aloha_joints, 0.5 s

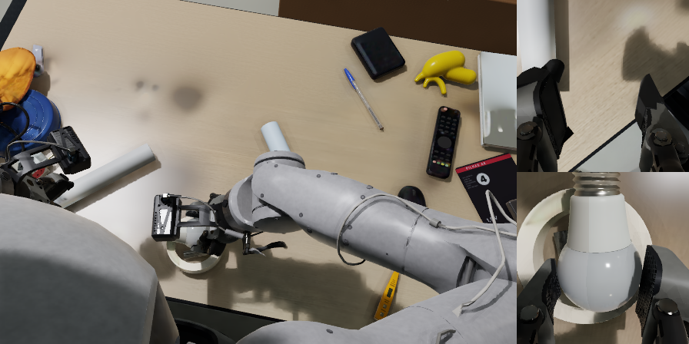R joints -21 -34 -14 -113 -49 -28 28, 245 -81 44, -10 54 -83, 98 18 0, 54. L joints 47 -28 -12 -140 41 32 -60, 232 125 117, 27 -26 -93, -70 -71 0, 46. Camera 36 -204 846, 40 4 -92, 16 -99 3
[0.813, -0.488, -0.207, -2.443, 0.716, 0.552, -1.047, 0.38, -0.367, -0.599, -0.241, -1.966, -0.850, -0.496, 0.491, 0.45]

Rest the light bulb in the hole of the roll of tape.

[0.813, -0.488, -0.207, -2.443, 0.717, 0.552, -1.047, 0.38, -0.367, -0.605, -0.241, -1.959, -0.855, -0.504, 0.486, 0.62]
